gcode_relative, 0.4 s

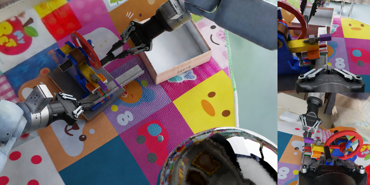R 526 -38 173, 3 86 -50, 94 14 30, 18. L 442 60 103, 15 -69 -71, -98 -21 0, 3. Camera 33 93 1113, 35 -15 -92, -40 -92 0

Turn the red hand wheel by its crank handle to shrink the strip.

T1 G91 G1 X0.0 Y0.0 Z0.0 A0.0 B0.0 C0.0 S0.0
T2 G91 G1 X8.0 Y3.2 Z-1.5 A0.0 B0.0 C0.0 S0.0
